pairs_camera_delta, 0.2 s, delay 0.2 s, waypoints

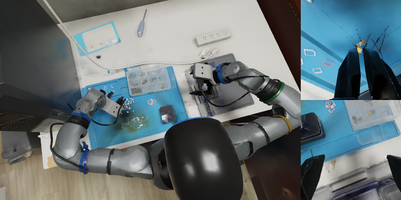R 167 -68 620, -61 13 78, 9 -97 23, 81. L -199 24 690, -6 19 98, -49 85 -20, 7. Camera 709, 0 -21 -98

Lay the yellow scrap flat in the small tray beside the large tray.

R: position x=+0 y=+0 z=+0 rotation rx=+0.3 ry=+0.1 rz=+0.4 grip=+1 | L: position x=+22 y=-45 z=+7 rotation rx=+0.1 ry=-5.0 rz=-23.4 grip=-7
